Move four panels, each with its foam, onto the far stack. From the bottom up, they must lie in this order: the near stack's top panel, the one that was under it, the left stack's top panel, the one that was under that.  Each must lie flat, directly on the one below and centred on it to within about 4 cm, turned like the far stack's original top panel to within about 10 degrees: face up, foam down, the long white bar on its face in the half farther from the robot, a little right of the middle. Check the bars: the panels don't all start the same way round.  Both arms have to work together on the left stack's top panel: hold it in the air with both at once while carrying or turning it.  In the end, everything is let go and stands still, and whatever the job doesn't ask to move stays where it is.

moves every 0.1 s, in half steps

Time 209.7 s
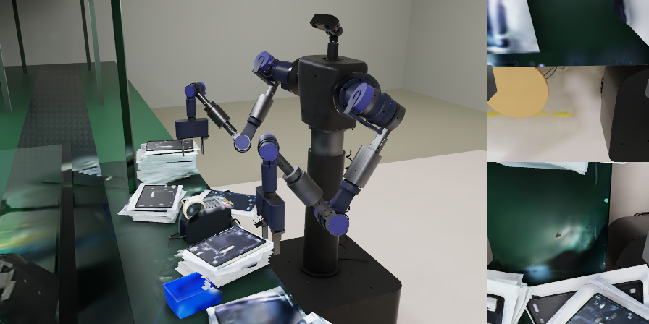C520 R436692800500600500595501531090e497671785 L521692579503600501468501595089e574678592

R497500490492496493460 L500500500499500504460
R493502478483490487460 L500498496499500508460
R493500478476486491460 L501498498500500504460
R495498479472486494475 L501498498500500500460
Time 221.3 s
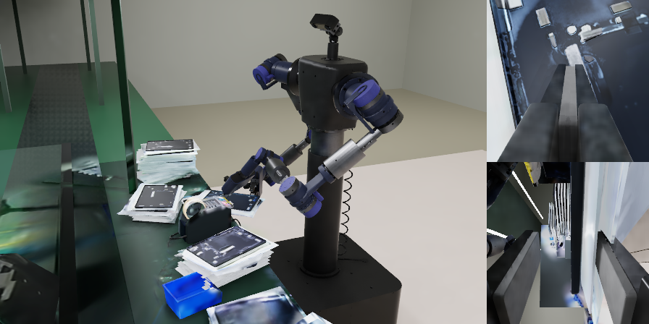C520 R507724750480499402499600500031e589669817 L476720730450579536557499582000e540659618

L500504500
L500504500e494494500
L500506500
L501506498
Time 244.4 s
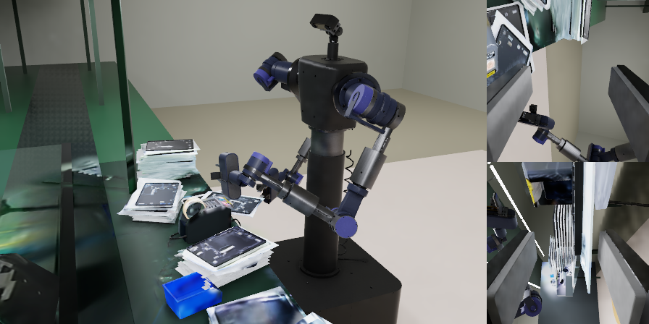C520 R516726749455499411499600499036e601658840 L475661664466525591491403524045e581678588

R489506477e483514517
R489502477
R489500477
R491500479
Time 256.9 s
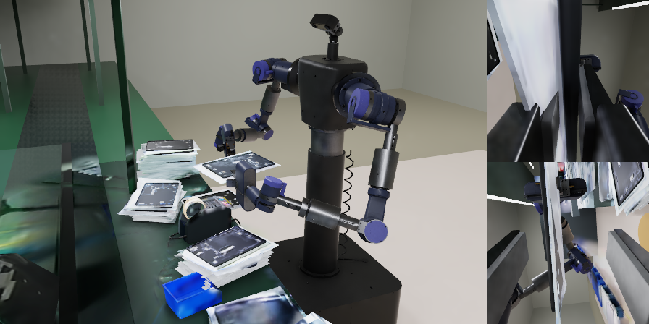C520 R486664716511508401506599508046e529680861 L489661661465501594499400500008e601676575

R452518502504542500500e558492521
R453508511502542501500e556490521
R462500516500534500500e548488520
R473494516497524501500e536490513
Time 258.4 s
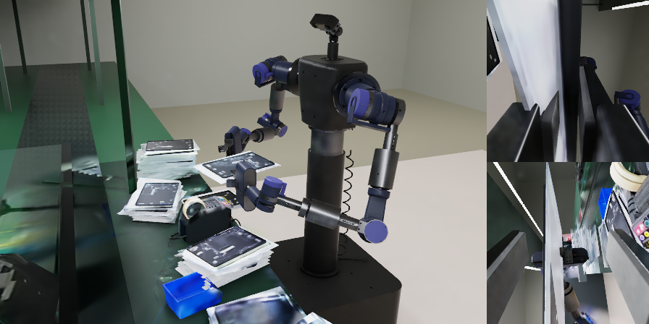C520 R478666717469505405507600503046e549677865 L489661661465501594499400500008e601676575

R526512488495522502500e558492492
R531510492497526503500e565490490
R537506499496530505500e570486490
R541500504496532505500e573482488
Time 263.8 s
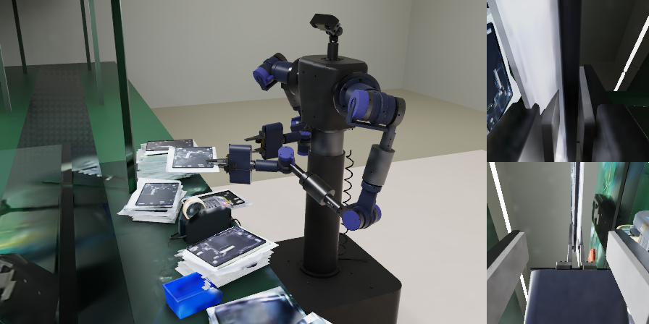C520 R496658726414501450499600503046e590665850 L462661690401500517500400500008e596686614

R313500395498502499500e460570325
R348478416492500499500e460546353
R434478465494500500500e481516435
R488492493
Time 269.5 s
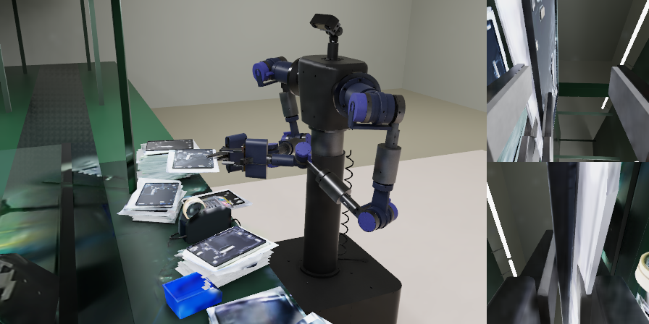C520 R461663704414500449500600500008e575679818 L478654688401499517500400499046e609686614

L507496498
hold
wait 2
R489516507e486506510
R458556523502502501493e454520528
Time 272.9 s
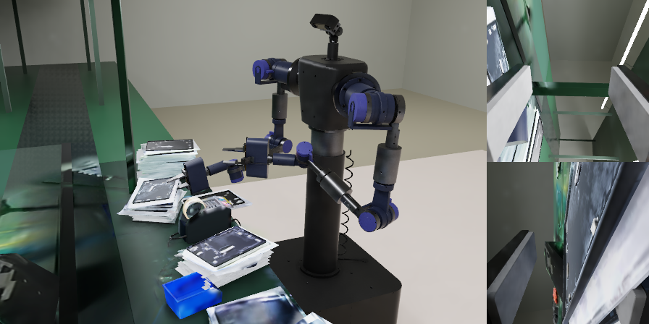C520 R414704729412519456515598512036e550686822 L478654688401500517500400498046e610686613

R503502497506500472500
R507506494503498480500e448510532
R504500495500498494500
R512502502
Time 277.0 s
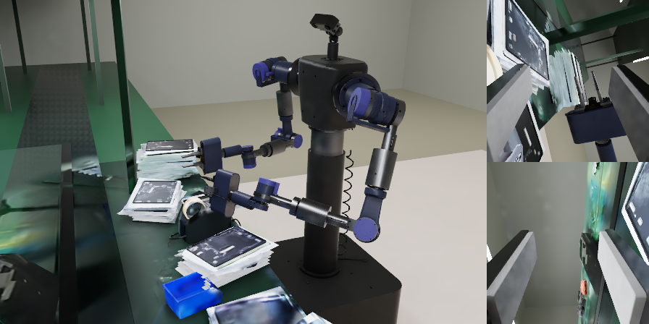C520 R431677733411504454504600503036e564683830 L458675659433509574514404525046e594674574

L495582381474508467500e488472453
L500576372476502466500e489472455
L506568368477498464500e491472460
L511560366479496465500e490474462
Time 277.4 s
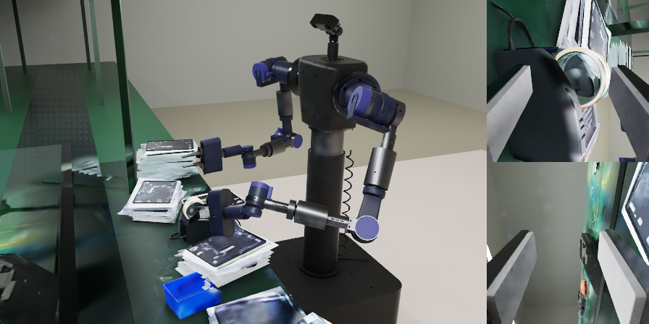C520 R431677733411504454504600503036e564683830 L459691635440537572491409540046e592669566

L516548370482494468500e493474467
L521540380484492468500e494478470
L521532391487490472500e496480475
L521522408489490477500e497482480
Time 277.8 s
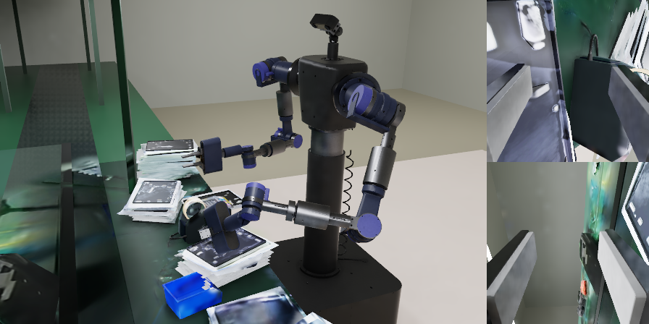C520 R431677733411504454504600503036e564683830 L463701609448558562468419549046e591664559

L519514426492492482500e498486482
L514508445494494487500e498490489
L509504469496496492500e498494493
L503500491e499498497
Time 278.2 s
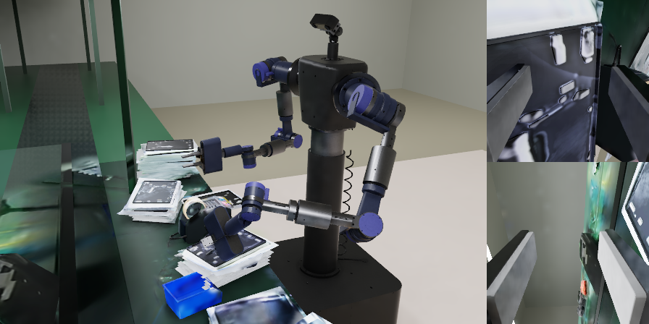C520 R431677733411504454504600503036e564683830 L466703597452567557457426551046e591662557

hold
hold
hold
hold
L498502499500500500460
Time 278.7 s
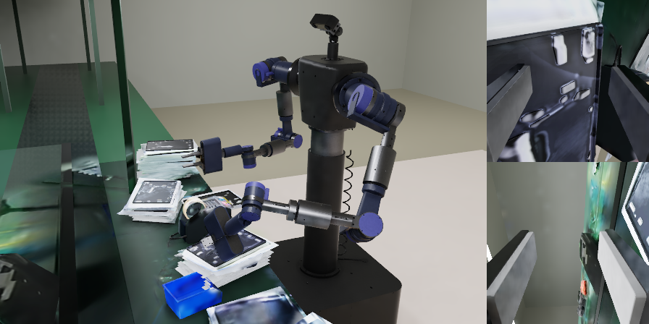C520 R431677733411504454504600503036e564683830 L466703596452567557457426551036e590662557

L498504499500500500460
L498504499500500500472
L498504499500500500493
L498504499
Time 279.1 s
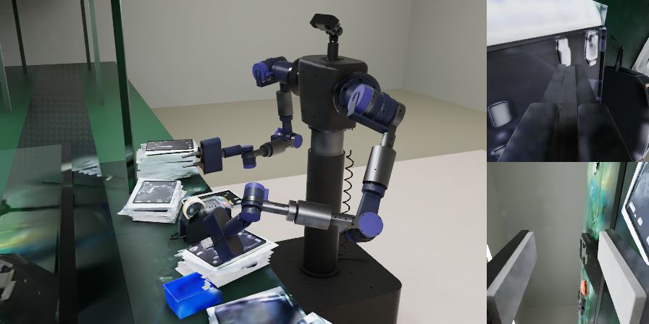C520 R431677733411504454504600503036e564683830 L466704596452567556456426551000e590662557

L497504497
L497504497
L498504499
L498504499
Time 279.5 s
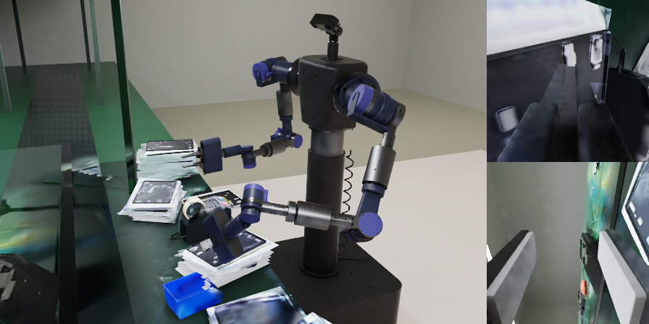C520 R431677733411504454504600503036e564683830 L466705595452568556456426551000e590662557

L498504499
L498504499
L496504499
L496504499
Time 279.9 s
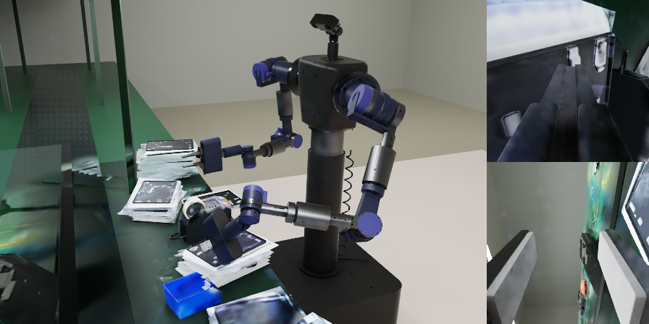C520 R431677733411504454504600503036e564683830 L466706594452568556456426551000e590662557

L498504499
L499504497
L499504497
L498504499
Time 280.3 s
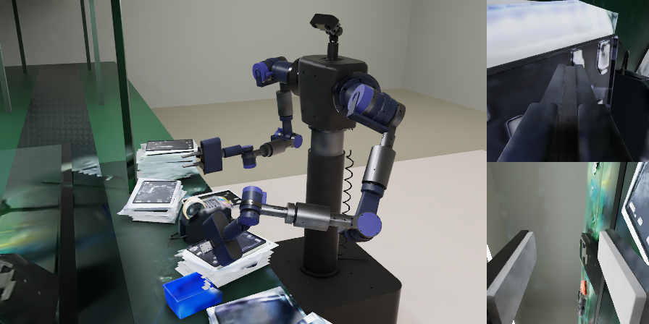C520 R431677733411504454504600503036e564683830 L466707594452568556456426552000e589662557

L496504499
hold
hold
L499502502
L499504502
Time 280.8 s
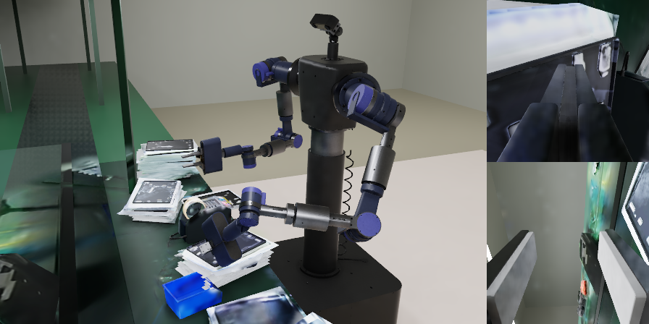C520 R431677733411504454504600503036e564683830 L465707594452568556456426551000e589662557

L500504500
L500504500
hold
L500504500
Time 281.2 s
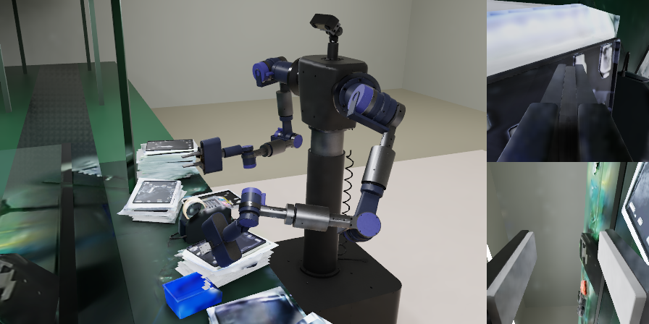C520 R431677733411504454504600503036e564683830 L465707594452568556456426551000e589662557

L500506500
L500506500
L500504500
hold
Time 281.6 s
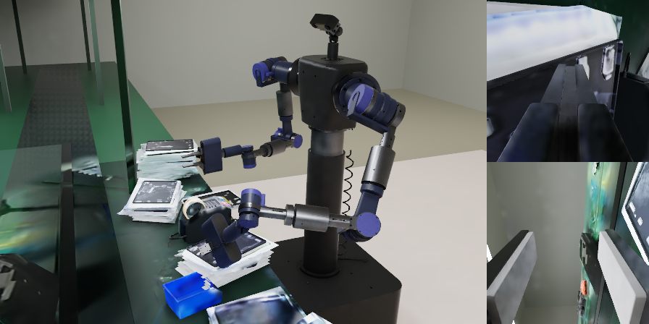C520 R431677733411504454504600503036e564683830 L465708593452568556456426551000e589662558

L499504502
L500506500
L500506500
L500506500
hold
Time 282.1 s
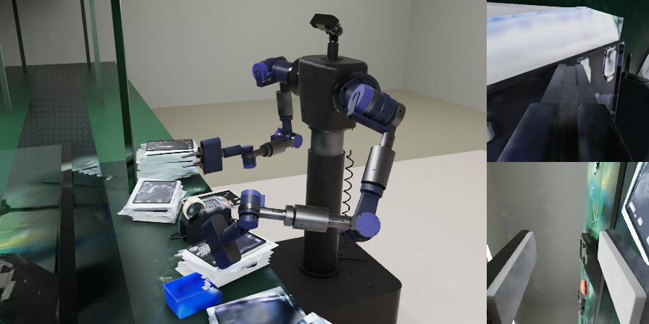C520 R431677733411504454504600503036e564683830 L464709593452567556457426551000e589663558

L500500500
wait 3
L497496497
L492492493
L486494486
L482498480
L480498480
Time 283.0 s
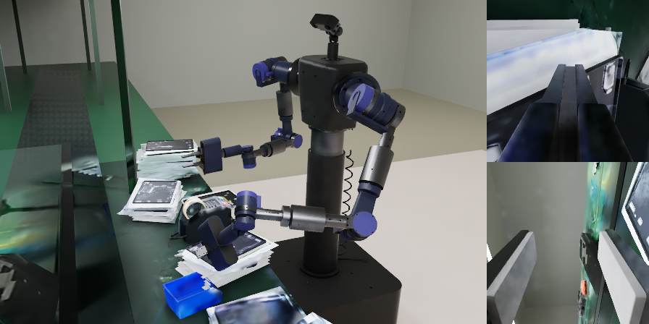C520 R431677733411504454504600503036e564683830 L461709590452567556456426551000e586662558

L479496482
L479496482
L479496482
L479498482
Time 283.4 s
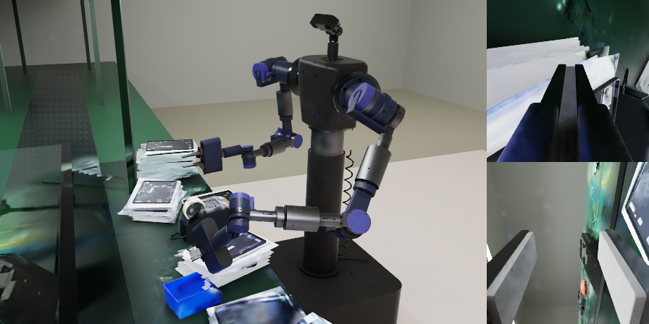C520 R431677733411504454504600503036e564683830 L457709586452568556456426551000e581660557

L484498486
L492498493
hold
L500508500
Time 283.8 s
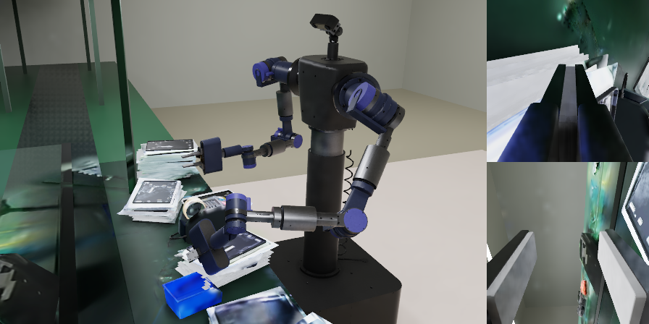C520 R431677733411504454504600503036e564683830 L456709584452567556456426551000e579659558

L500518500
L509512510
L517502517
L521500518
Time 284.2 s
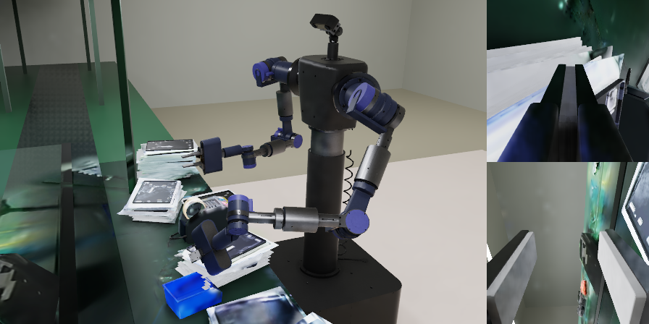C520 R431677733411504454504600503036e564683830 L457710587452567556457426551000e581660558

L521502518
L521502518
L514500509
L513502511
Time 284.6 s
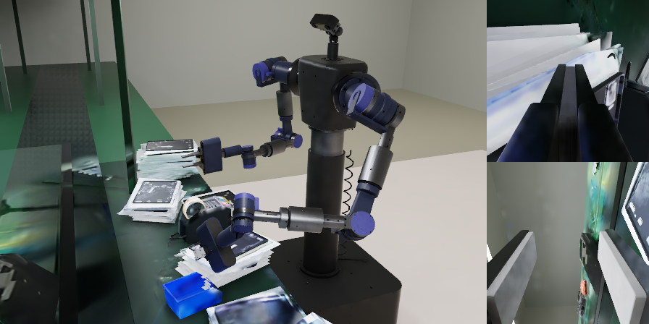C520 R431677733411504454504600503036e564683830 L461710591451567556457426551000e585662558

L517500517
L521500518
L521502518
L521502518
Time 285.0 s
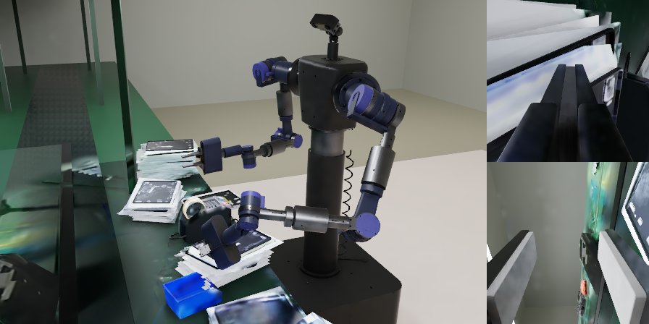C520 R431677733411504454504600503036e564683830 L464710595451567556457425551000e589663558

L515500512
L488460487
L464422463
L474446473
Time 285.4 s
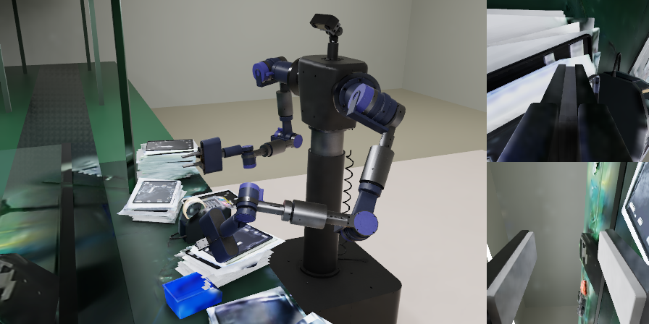C520 R431677733411504454504600503036e564683830 L463703593452567557457426551000e587661557

L490482492
hold
hold
hold
R525504477500492500500e502498511
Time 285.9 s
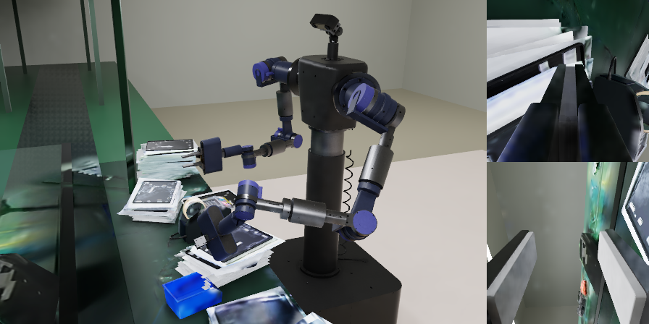C520 R432677732411504454504600502036e564682832 L461700592451567556457426551000e586660556

R595518426502474501500e511494534
R674536381505456498500e522488555
R727552371507446494500e527482565
R729550395505450493500e524480562
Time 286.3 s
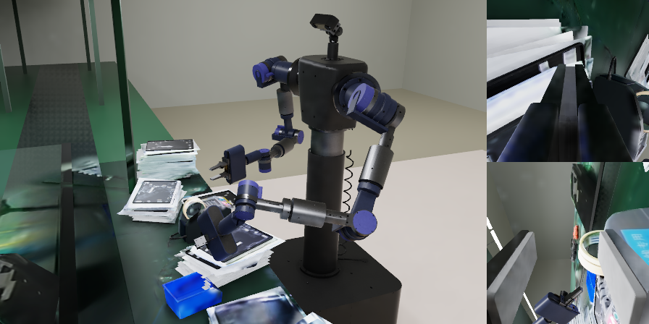C520 R470685709431508428506600506036e568680841 L461700592451567556457426551000e586660556

R657536443504466495500e514486542
R565516481503486499500e506494517
R510504497
hold
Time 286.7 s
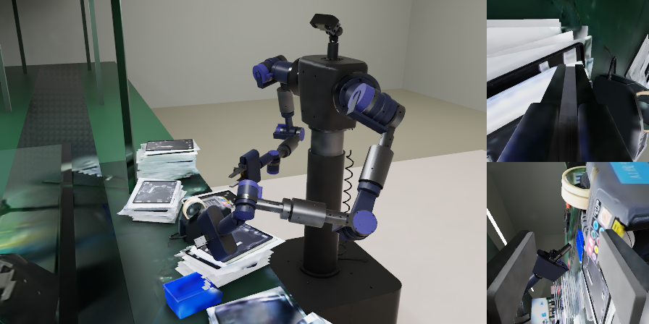C520 R485688704439510421506599508036e570678846 L461700592452567556457426551000e586660556

hold
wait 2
R504508489499500497500e496504492
R515526459498498495500e482514474
R531546422498496495500e465524451
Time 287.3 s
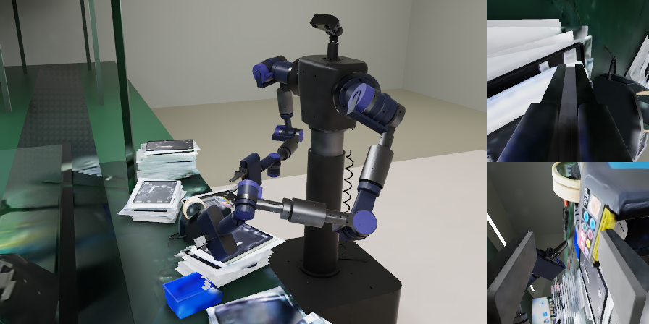C520 R487693698440512421509599508036e566681842 L461700592452567556457426551000e586660556

R546558391497494497500e447532431
R556554378493492502500e434532418
R558544377493490508500e428528412
R556534384493488512500e428520412
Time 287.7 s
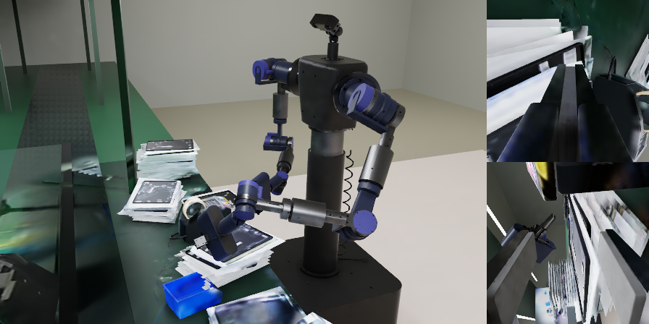C520 R499706673445507417507600504036e554686826 L461700592452567556457426551000e586660556

R549522403493488512500e437512421
R533514429494490515500e448506438
R518506458497494509500e467502462
R506500483e487500484
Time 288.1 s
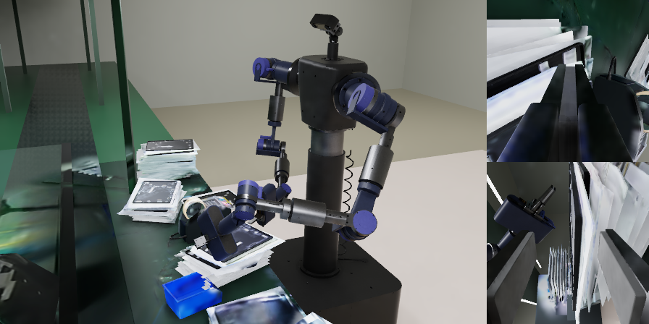C520 R505709660450501414500600501036e544688814 L461700592452567556457426551000e586660556

R501498496
hold
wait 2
R497504490 L508496501503498503540
R494508481 L517490500504498506540
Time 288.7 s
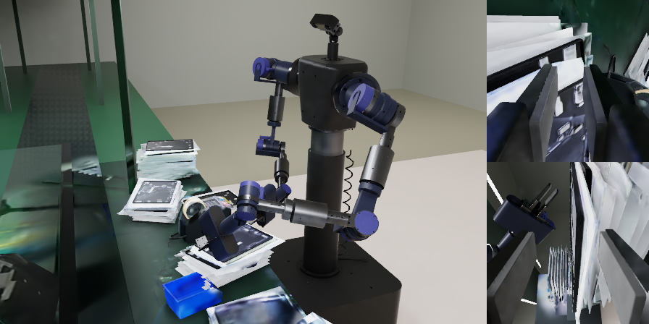C520 R504709659450501414499600501036e543688813 L463700592451566557457425550026e588660556

R494508476 L520490499506498507531
R494508476 L518488498506498507509
R492506476 L520488499506498507500
R492504476 L520488499506498507500
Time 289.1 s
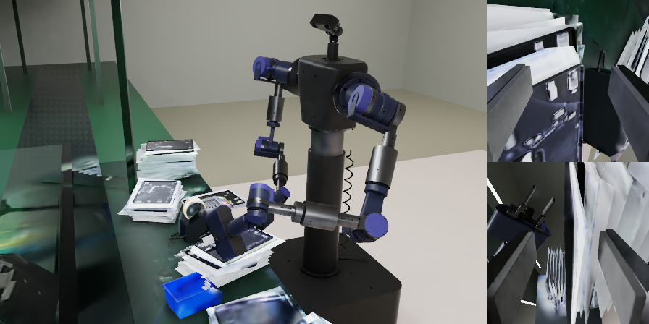C520 R503711654449501414500600501036e541687808 L466697592447561559460421546045e594662556

R491500478 L520490497504498506500
R489500479 L520488499506496507500
R488500481 L518488498506496507500
R488500481 L520490499506498507500
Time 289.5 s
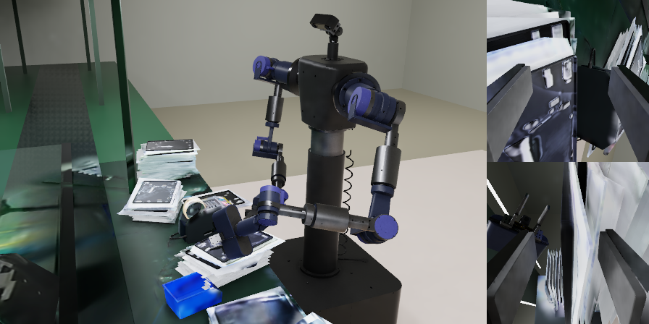C520 R500711650449501414500600501036e539687803 L470695591443556560463417542045e601663556

R489498479e479496477 L520490499506498507500
R489498479e479496477 L520488499506498507500
R492498486498500499464 L520488499506498507500
R500500496500500500464 L518488498506496507500
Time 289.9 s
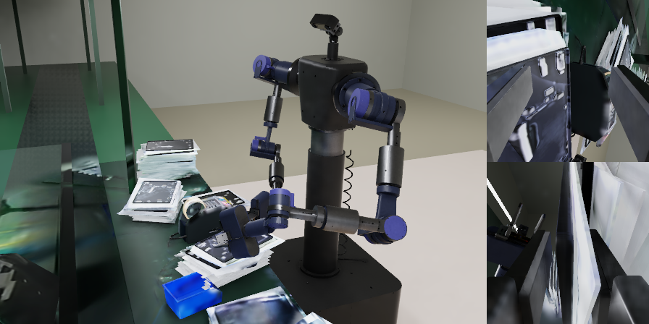C520 R498711646450501414500600501014e536686799 L475691590439549561467413537045e609665557

R500500500500500500482 L520490499504496506500
R500500500500500500491 L520490499504496506500
R500500500500500500491 L520488499506498507500
R500500500500500500491 L520488499506498507500
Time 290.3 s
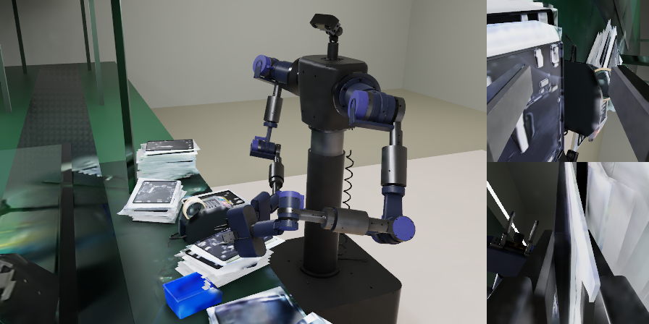C520 R498712646450501414500600501010e536686799 L479689590435544562470410533045e614666558

R500492500 L518488498506496507500
R500486500 L518488498506496507500
R500484500500498500491 L519490501506496507500
R501484498 L519490501506496507500
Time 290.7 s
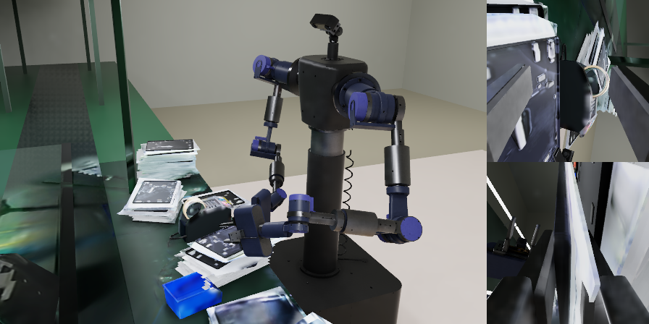C520 R499708645450501413500600501010e536686799 L483686590431537562474407527045e622668563

R501474492500494500491 L537476497512494513500
R501464485500488500491 L555462495518490520500
R501458479500484500491 L562462495520488520500
R501454473500482500491 L562462495520490520500
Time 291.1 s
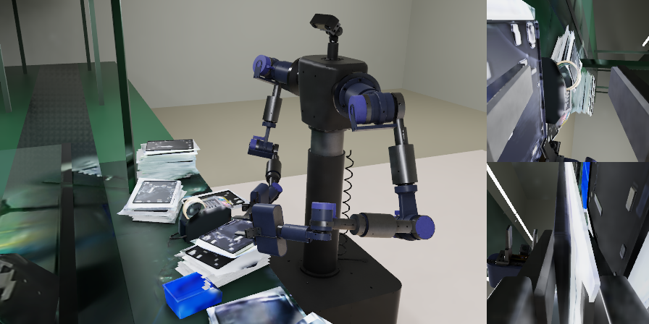C520 R500702642458501409500600501010e534686801 L492679589424521561485402516045e634671571

R502450465500482500491 L562462495521490518500
R504448459500484500491 L562462495523488519500
R502468477498492499491 L536480496513492511500
R500490496 L508498501
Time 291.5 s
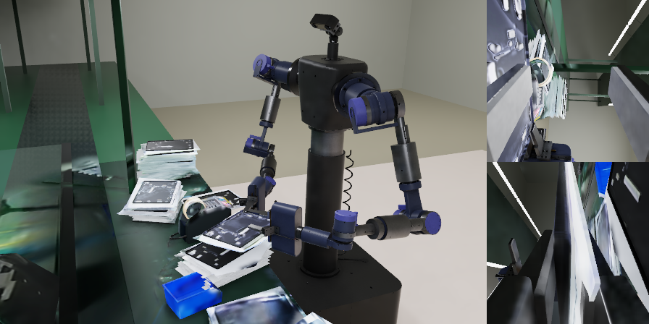C520 R500692636467500405500600501010e529686799 L504672589418503557497400501045e645674585

hold
hold
hold
L534516500e525496518
L599544503502498501500e573486557
